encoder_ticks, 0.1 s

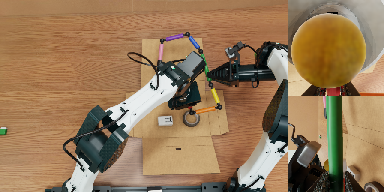R joints -15 121 89 -80 -68 -33, 374 -197 145, 12 93 -35, 12 -36 -92, 13. L joints -46 121 102 -56 17 -55, 288 -121 104, -5 -38 -92, 12 -92 37, 14. Camera 20 33 895, 36 0 -93, -3 -100 -1
1874,3426,3055,1143,1270,1669,13,1526,3427,3212,1409,2247,1423,14

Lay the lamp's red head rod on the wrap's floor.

1874,3429,3056,1150,1283,1666,0,1526,3421,3216,1405,2238,1423,0
